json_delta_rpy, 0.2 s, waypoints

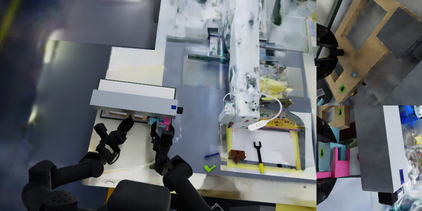R 472 -40 139, 87 4 -49, -3 -99 -12, 64. L 499 140 72, 85 -34 -39, -3 -78 63, 20. Camera 62 -41 1441, 37 2 -93, 9 -100 1

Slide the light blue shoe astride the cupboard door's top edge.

{"right": {"position": {"x": 32.4, "y": -3.0, "z": 2.0}, "rotation": {"roll": -0.8, "pitch": -0.3, "yaw": -0.2}, "grip": 0.21}, "left": {"position": {"x": -0.8, "y": 0.0, "z": -0.1}, "rotation": {"roll": -0.4, "pitch": -0.3, "yaw": 0.3}, "grip": 0.00}}
